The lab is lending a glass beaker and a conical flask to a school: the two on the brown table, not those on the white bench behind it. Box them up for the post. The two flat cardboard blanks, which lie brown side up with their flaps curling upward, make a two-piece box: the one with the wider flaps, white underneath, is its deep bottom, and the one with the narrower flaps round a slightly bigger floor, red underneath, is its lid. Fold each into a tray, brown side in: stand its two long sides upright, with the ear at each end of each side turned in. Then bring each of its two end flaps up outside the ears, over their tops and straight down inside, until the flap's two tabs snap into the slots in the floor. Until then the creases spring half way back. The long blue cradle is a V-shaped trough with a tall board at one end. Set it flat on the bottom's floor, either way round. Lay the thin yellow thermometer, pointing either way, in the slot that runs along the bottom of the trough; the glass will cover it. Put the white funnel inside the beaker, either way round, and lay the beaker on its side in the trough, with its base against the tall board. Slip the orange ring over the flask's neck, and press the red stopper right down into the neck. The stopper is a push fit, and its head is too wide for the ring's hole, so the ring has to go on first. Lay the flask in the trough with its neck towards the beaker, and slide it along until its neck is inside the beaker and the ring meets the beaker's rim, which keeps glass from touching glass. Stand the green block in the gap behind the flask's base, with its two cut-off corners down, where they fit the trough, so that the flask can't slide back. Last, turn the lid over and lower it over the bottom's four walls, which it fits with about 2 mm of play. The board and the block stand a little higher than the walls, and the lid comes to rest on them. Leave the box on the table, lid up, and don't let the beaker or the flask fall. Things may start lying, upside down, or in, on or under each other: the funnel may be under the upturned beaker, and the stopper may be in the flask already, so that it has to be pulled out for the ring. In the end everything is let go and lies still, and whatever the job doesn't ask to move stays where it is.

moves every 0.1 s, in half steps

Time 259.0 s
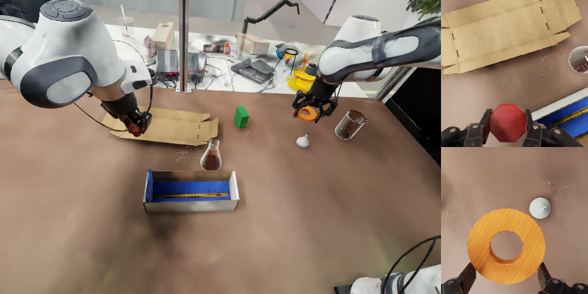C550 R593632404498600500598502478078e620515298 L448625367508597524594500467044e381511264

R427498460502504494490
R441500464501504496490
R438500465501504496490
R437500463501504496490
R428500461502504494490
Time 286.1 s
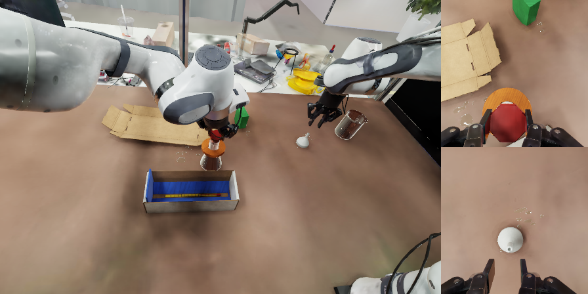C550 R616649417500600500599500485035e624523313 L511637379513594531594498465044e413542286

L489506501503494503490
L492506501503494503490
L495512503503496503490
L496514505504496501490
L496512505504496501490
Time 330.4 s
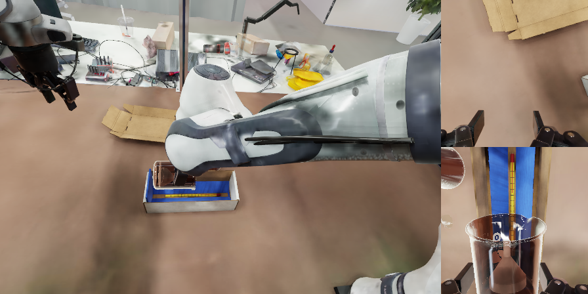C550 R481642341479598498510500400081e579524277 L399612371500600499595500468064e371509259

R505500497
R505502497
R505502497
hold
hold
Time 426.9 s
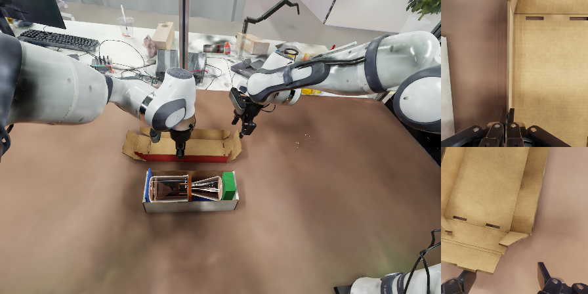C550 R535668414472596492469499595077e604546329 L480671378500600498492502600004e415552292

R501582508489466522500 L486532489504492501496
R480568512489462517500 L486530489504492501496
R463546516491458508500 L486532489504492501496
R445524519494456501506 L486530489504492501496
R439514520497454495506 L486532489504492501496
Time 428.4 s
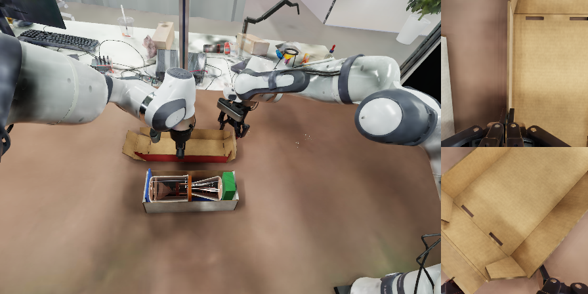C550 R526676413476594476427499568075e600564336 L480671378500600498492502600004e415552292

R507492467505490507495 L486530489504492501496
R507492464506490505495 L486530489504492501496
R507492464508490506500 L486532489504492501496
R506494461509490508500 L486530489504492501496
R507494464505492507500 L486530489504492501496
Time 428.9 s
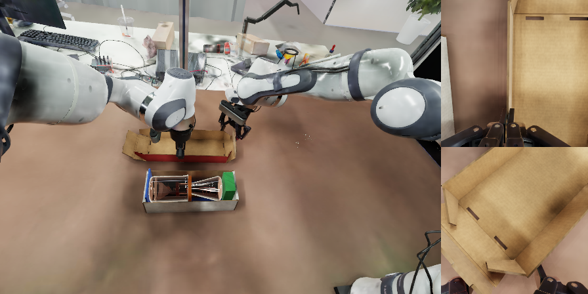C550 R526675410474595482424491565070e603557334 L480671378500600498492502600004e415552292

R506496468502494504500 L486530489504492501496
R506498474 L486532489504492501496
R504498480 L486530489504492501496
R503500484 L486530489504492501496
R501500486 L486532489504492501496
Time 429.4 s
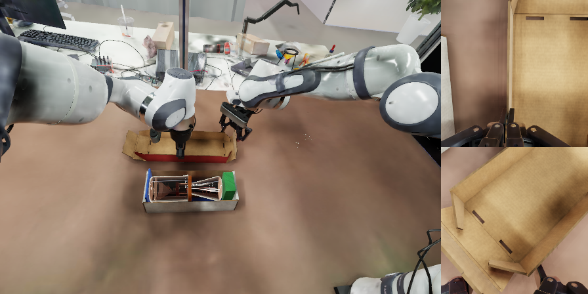C550 R526674408473595483424490564070e604554333 L480671378500600498492502600004e415552292

R502502488 L486532489504492501496
R500502490 L485530490504492501496
R499500492 L485530490504492501496
R499500494 L485532490504492501496
R498500496 L485530490504492501496
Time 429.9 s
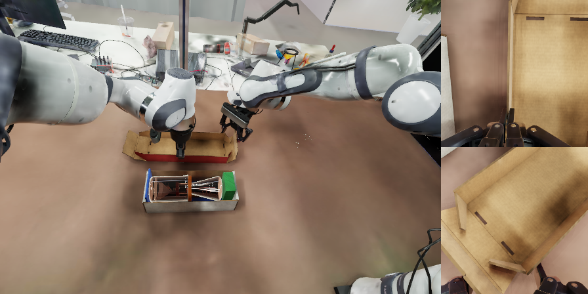C550 R527674407473594482423490563070e605553333 L480671377500600498492502600004e415552292

L485530490504492501496
L485530490504492501496
R498496490497514497500 L485530490504492501496
R497492485497530495500 L485530490504492501496
R497490482496542492494 L485530490504492501496
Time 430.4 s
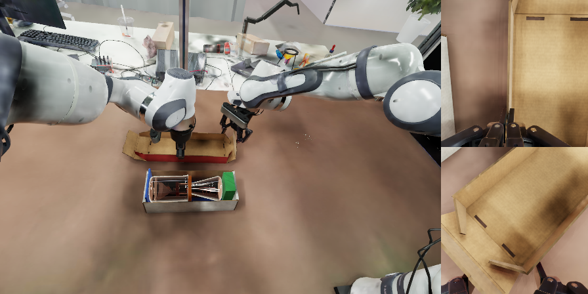C550 R527674406472594482427491568070e605552332 L480671377500600498492502600004e415552292

R496488483497550487494 L485530490504492501496
R496488486498552480493 L485530490504492501496
R495490491499552476500 L484530492504492501496
R493490496499552473500 L485530493504492501496
R491490498499552473500 L485530493504492501496
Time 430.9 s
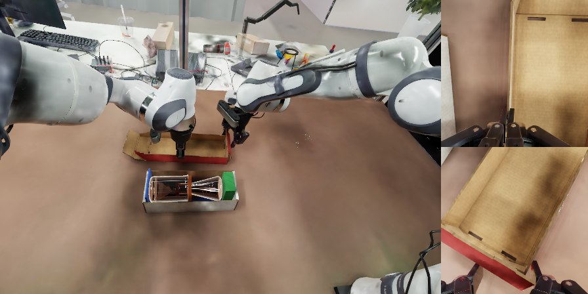C550 R526672403477596486450501587062e601548329 L480671377500600498492502600004e415552292

R493490499496550473500 L485530493504492501496
R493490499493550474500 L485530493504492501496
R496486499485546477500 L485530493504492501496
R495484503478544479500 L485530493504492501496
R487484510475544480506 L484530494504492501496
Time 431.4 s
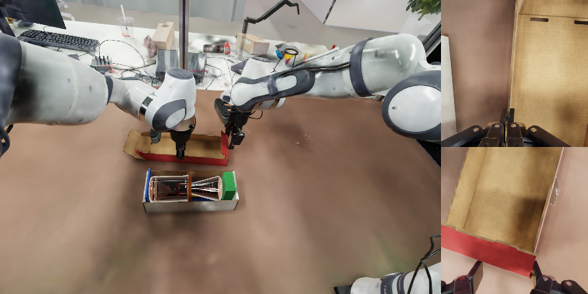C550 R527670399485597482475514596063e596547326 L480671377500600497492503600004e415552292

R479486513473546480506 L484530494506492499496
R473498517477546478506 L484530497506492499496
R470508524482546475500 L484530497506492499496
R469518529490548474500 L484530497506492499496
R469522529497548472500 L484530497506492499496
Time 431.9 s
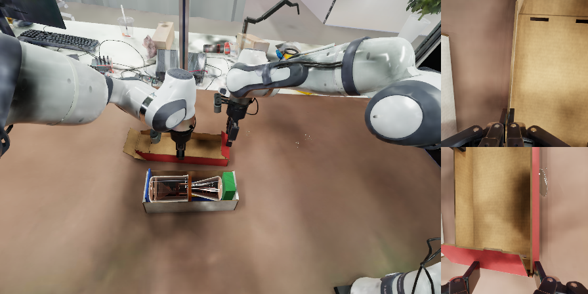C550 R525667398491595470504530595069e593552327 L480671377500600497492503600004e415552292

R467524530506550477500 L484530497506492499496
R469522531512552482500 L484530497506492499496
R469520531517554486494 L484530497506492499496
R470518533522554489494 L483530496506492499496
R476514526519540493495 L483530496506492499496
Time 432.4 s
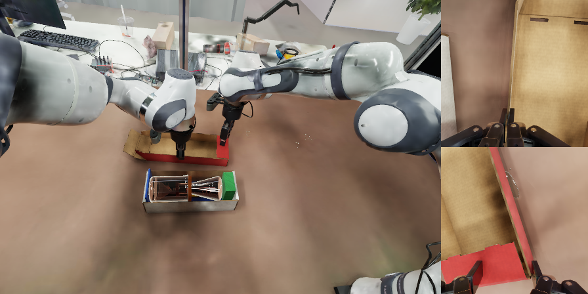C550 R522670401492597477533524591063e589554326 L480671377500600497492503600004e415552292

R482508519515526494500 L483530496504492501496
R491504526512532495500 L483530496504492501496
R496504536511542496500 L483530496504492501496
R499504538509552495500 L483530496504492501496
R503502537508556496500 L483530496504492501496
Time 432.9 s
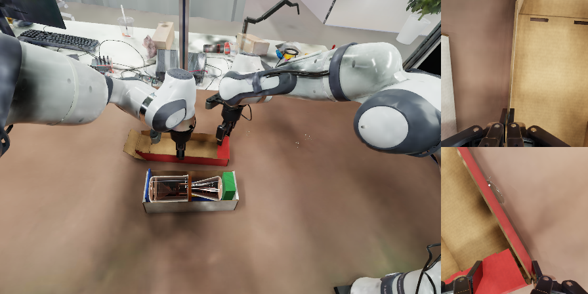C550 R521671402489597480552523582063e589553325 L480671377500600497492503600004e415552292

R505500535508558496494 L483530496504492501496
R504498532508560496494 L483530496504492501496
R505496528508560496492 L483530496504492501496
R503496521508560496500 L483530496504492501496
R502494517509560495494 L483530496504492501496
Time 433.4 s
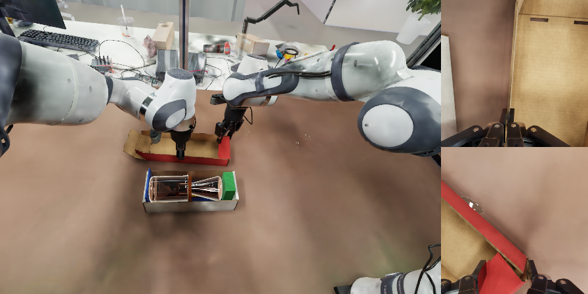C550 R522671404483597484577523559055e589550324 L480671377500600497492503600004e415552292

R500494510509560495500 L483530496504492501496
R499494507509560495493 L483530496504492501496
R497492500507560495500 L483530496504492501496
R497494497507560495492 L483530496504492501496
R494494495507560495495 L483530496504492501496
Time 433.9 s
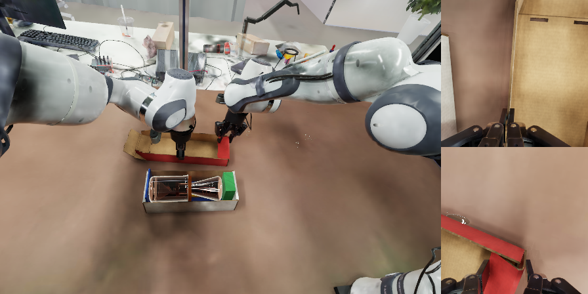C550 R522672402481598491593521529045e588546320 L480671377500600497492503600004e415552292

R493496496509554489486 L483530496504492501496
R490498500510550482490 L483530496504492501496
R495504506513534469482 L483530496504492501496
R492508509513520459491 L483530496504492501496
R493508515511510465492 L483530496506492499496
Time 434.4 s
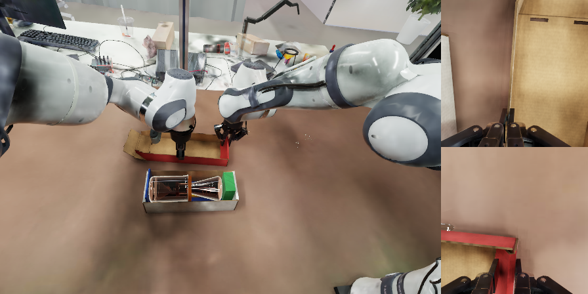C550 R524672399492600496599508508023e583544315 L480671377500600497492503600004e415552292

R486512520509506476500 L484530497506492499496
R489518529509504486500 L483530496506492499496
R490518534508502491500 L483530496504492501496
R492522535509502492492 L483530496504492501496
R495522535508502494492 L484530497504492501496
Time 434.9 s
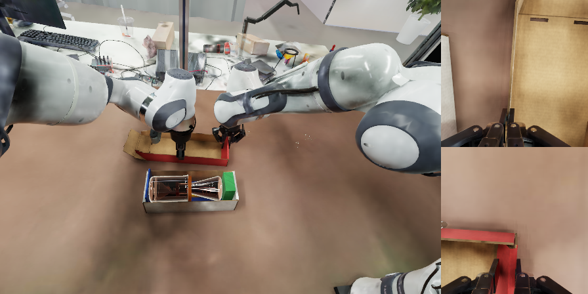C550 R524674398498600496600502506019e580545314 L480671377500600497492503600004e415552292

R493518536508502494493 L483530496504492501496
R486514535509502495500 L484530497506492499496
R486512535509502495500 L484530497504492501496
R486510535509502495500 L484530497504492501496
R486508535509502495500 L484530497506492499496
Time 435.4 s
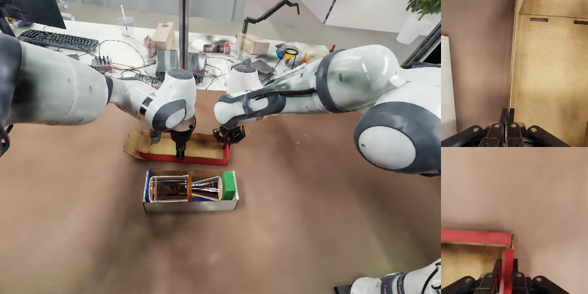C550 R525675397498600495600502506015e580546314 L480671377500600497492503600004e415552292

R486508535509502495500 L484530497504492501496
R486506535509500495500 L484530497504492501496
R488502534510500498500 L483530496504492501496
R487496528508500499500 L484530494504492501496
R488492521 L484530494504492501496
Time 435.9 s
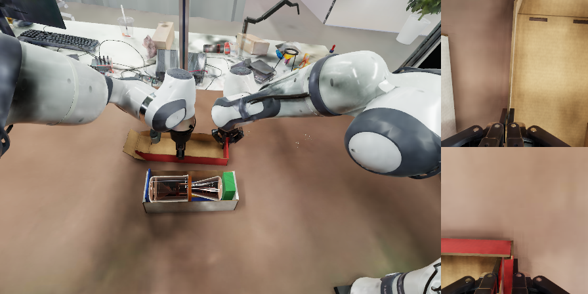C550 R524677400501600498600499505016e578549315 L480671377500600498492502600004e415552292

R490490515 L484530494504492501496
R491490511 L485530493504494501496
R494490508 L485530493504494501496
R495490503 L486530491504494501496
R496492502 L486530491504494501496
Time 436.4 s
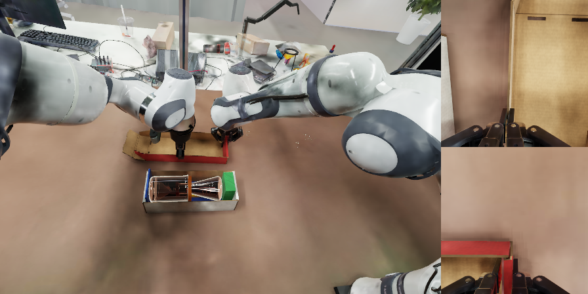C550 R523677402501600500600499505016e578550315 L480671377500600498492502600004e415552292

R497492497 L485530490504494501496
R498494496 L485530490504494501496
R498494496 L485530490504494501496
R498494496 L485530490504494501496
R498494496 L485530490504494501496
R498494496 L485530490504494501496
R498494496 L486530489504494501496
R499494494 L486530489504494501496
R502496494 L486530489504494501496
R505498494 L486530489504494501496
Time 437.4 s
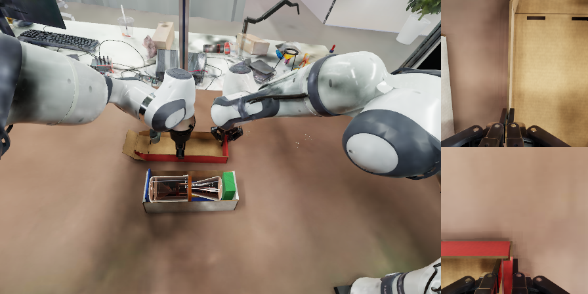C550 R523676403501600501600499505016e578550315 L480671378500600498492502600004e415552292

R505498494497500500484 L486530489504494501496
R505498494497500500484 L486530489504494501496
R504498493497500500486 L486530489504494501496
R502498491497498500490 L486530489504494501496
R502498491497498500490 L486530489504494501496
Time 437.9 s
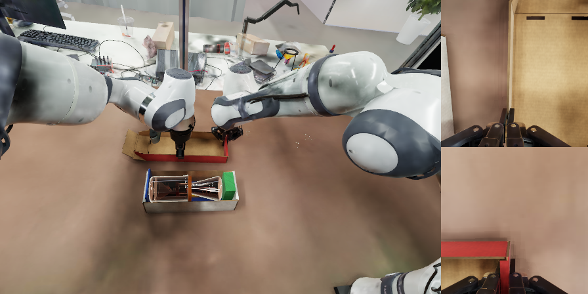C550 R524676403501600501600499505010e578550315 L479671378500600498491502600004e415552292

R502498491497498500490 L486530489504494501496
R502498491 L486530489504494501496
R502498491 L486530489504494501496
R502498491 L486530489504494501496
R502498491 L486530489504494501496
R502498491 L486530489504494501496
R502498491 L486530489504494501496
R502498491 L486530489504494501496
R502498491 L486530489504494501496
R502498491 L486530489504494501496
R501498493 L488530490504494501496
R501498496 L486530491504494501496
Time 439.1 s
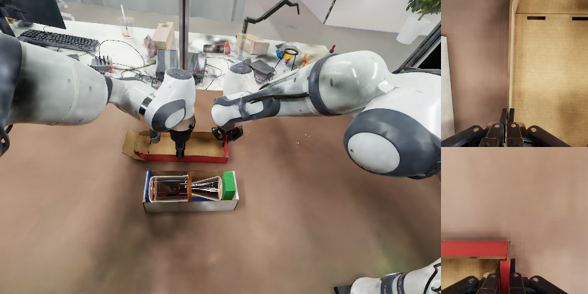C550 R524676402501600500600499506010e578549315 L480671377500600498492502600004e415552292

R501498496 L486530491504494501496
R500498497 L486530491504494501496
L486530491504494501496
L486530491504494501496
L486530491504494501496
L486530491504494501496
L486530491504494501496
R500498497499502502514 L486524491504494501514
R500498497499502502508 L486518491504494501508
R500500497499502502525 L486512491504494501520
R508506506500502500518 L491492498506494499511
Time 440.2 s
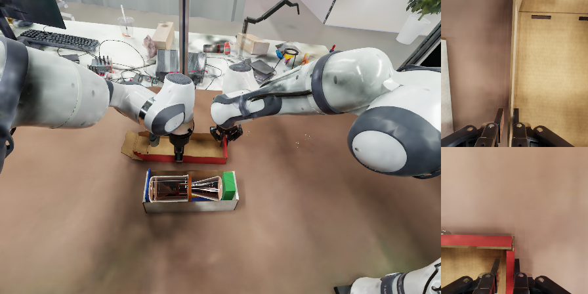C550 R522674400500600499600500507024e579548314 L478675376499600497492503600019e415552292

R512484510501502498516 L493436502507494498510
R511456512501502498506 L492390504507494498500
R505430509 L464382499508494494495
R504412508 L431388489506496489495
R505424507 L420418481503496490500
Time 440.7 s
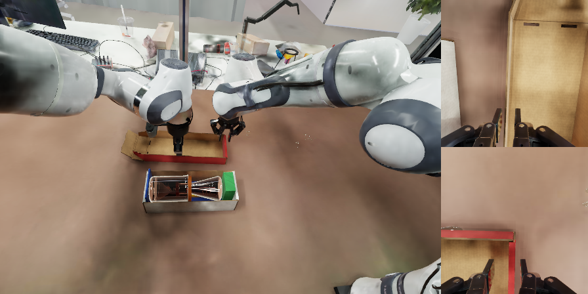C550 R522664401498600498600502507035e581544312 L477663378502600499491501600019e412546290

R484456497504502495516 L401446472503498487494
R461486488504502495516 L394464472506500484494
R438510480505502494514 L387472467505500481500
R445518485505502494505 L413474467504500485500
R435518490505502494515 L413470464506500484495
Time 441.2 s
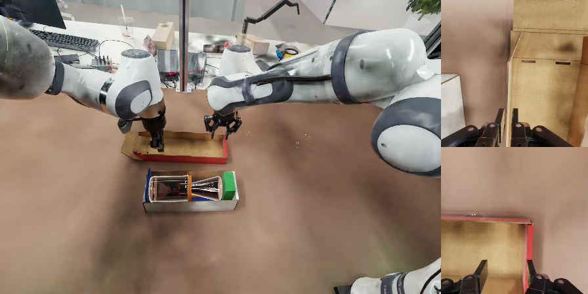C550 R515659395497600497600503508052e580541309 L461660377510599498492503600012e403535288

R430520497505504494516 L413466464507502482495
R420522499505504494514 L403468464508502481500
R435524509506504492505 L419468466507500485500
R450544516506504492500 L413468467507500485494
R467564522508504494500 L412468466507500485494
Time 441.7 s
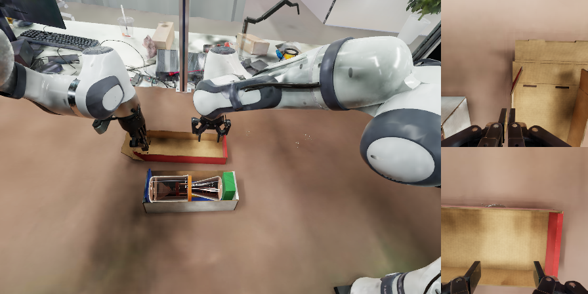C550 R505660391498600497600502508067e576544308 L447659375519598498494503600004e394528286

R472580524507504495500 L402468465507500482495
R478568526507504495500 L419472469507500488500
R476576529508504496500 L444472474509500492500
R477578531510504498500 L472474477508498496500
R479576532508504499500 L488476480508498499498
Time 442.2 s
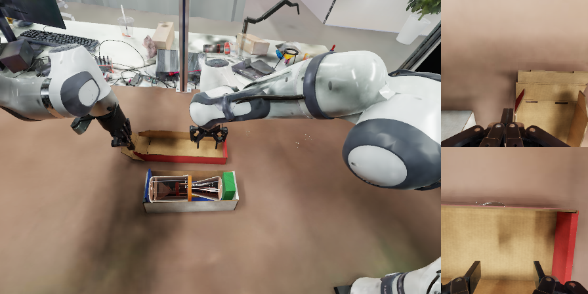C550 R504670390500600496600500508067e574550310 L437658373525597498495504600001e387524285

R480572530508504499500 L491478482508498499498
R480564530508504499500 L489480485508496499498
R479558532509504502500 L486484483506498499498
R479552532509504502500 L484490482
R480544530509504502500 L487498484
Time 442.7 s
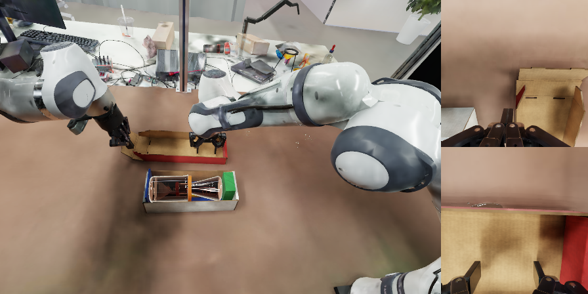C550 R504677390501600497600499508067e572554311 L437655372526597502494500600001e386522282

R481542529507504501500 L492504491
R480540527507504501500 L497506497
R480542527507504501500 L500506503
R480544527507504501500 L502504504
R481546529506504502500 L502504507
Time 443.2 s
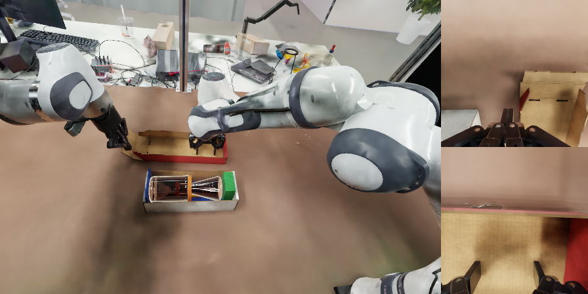C550 R504679390501600497600499508067e571556312 L436655370526597502494500600001e386521281

R483546527506504502500 L503504505
R484546526507504501500 L503504505
R484546526507504501500 L503504505
R484546526507504501500 L503504505
R484546526507504501500 L503504505
R484546526507504501500 L503504505
R484546526507504501500 L503504505
R484546526507504501500 L503502505
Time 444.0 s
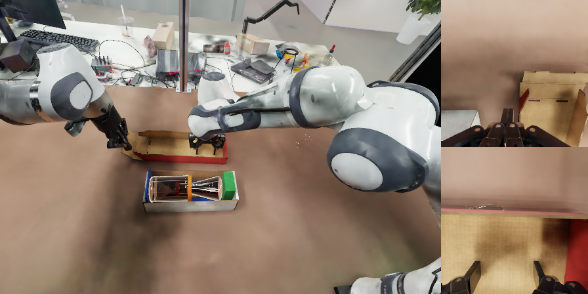C550 R504679391501600497600499508067e571556312 L436655371526597502494500600001e386521281

R484546526507504501500 L502502504
R484546526507504501500
R484546526507504501500
R484546526507504501500
R484546526507504501500
R484546526507504501500
R484552526507504501500 L497528497
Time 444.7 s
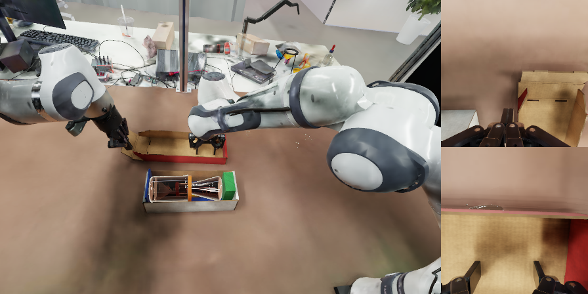C550 R504679391501600497600499508067e571556312 L436656371526597502494500600001e386522282

R484558526507504501500 L493558499
R484558526507504501500 L493560499
R484564526507504501500 L490578502502502501498
R484568526507504501500 L492586504
R484570526507504501500 L495568506
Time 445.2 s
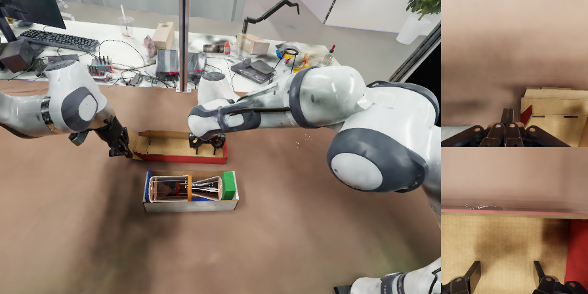C550 R504679391501600497600499507067e571556312 L434667370526597500495501600001e388526287

R485570524507504501500 L496546507
R485570524507502501500 L501520508
R485570524507502501500 L508502535
R485570524507502501500 L514496558
R485570524507502501500 L529496568
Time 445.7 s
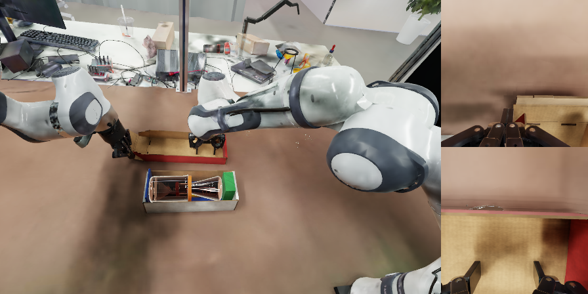C550 R504679391501600497600499507067e571556312 L436671375527596502495499600001e389530291

R485570524507502501500 L540502564
R485570524507502501500 L530508545
R485570524507502501500 L517510527496500505498
R485570524507502501500 L495480506496500507498
R485570524507502501500 L478450492496498507498
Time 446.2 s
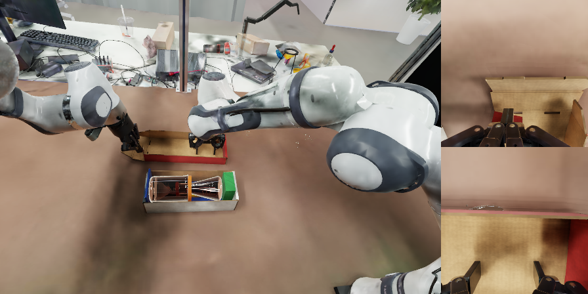C550 R504679391501600497600499507067e571556312 L440671381528596502496499600001e390534294

R485570524507502501500 L473440488498498506498
R485570524507502501500 L470444514498498506498
R485570524507502501500 L470456540498498506498
R485570524507502501500 L471472554496498507498
R485570524507502501500 L474484572496498507498
